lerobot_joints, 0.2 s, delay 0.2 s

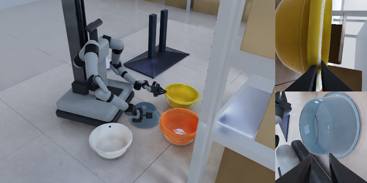R joints -47 48 -74 -77 92 38 -36, 376 -121 165, 1 82 -58, 18 -57 -80, 26. L joints 18 31 -22 -111 116 -48 -3, 466 260 139, 88 38 -28, 26 11 96, 7. Camera 830 -1457 1333, -28 78 -56, 94 34 0
{"right_j1.pos": -47.1, "right_j2.pos": 48.1, "right_j3.pos": -74.4, "right_j4.pos": -76.6, "right_j5.pos": 92.1, "right_j6.pos": 38.1, "right_j7.pos": -36.1, "right_grip.pos": 29, "left_j1.pos": 18.2, "left_j2.pos": 31.0, "left_j3.pos": -22.2, "left_j4.pos": -111.3, "left_j5.pos": 115.8, "left_j6.pos": -47.8, "left_j7.pos": -3.1, "left_grip.pos": 7}

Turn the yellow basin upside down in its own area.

{"right_j1.pos": -47.1, "right_j2.pos": 48.1, "right_j3.pos": -74.4, "right_j4.pos": -76.6, "right_j5.pos": 92.1, "right_j6.pos": 38.1, "right_j7.pos": -36.1, "right_grip.pos": 30, "left_j1.pos": 22.2, "left_j2.pos": 44.0, "left_j3.pos": -16.3, "left_j4.pos": -118.9, "left_j5.pos": 111.9, "left_j6.pos": -38.7, "left_j7.pos": -4.8, "left_grip.pos": 0}
